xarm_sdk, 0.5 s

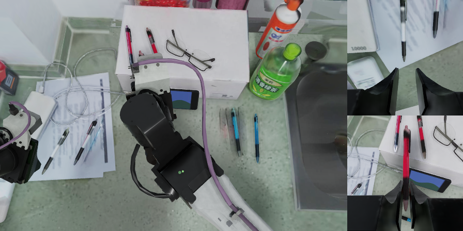R 447 57 214, 87 28 -40, 29 -96 -2, 9. L 290 337 100, 42 -15 -89, -34 -94 0, 27. Camera 220 -15 760, 31 2 -95, 8 -100 0
right.set_servo_cartesian([446.9, 56.7, 214.0, -177.2, -66.3, 14.5])
right.set_gripper_position(91)
left.set_servo_cartesian([289.9, 337.2, 100.5, 179.9, -26.7, -19.8])
left.set_gripper_position(262)

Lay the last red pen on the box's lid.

right.set_servo_cartesian([510.4, 73.6, 192.1, -180.5, -64.5, 17.9])
right.set_gripper_position(0)
left.set_servo_cartesian([290.6, 337.3, 100.7, 179.9, -26.8, -19.8])
left.set_gripper_position(269)
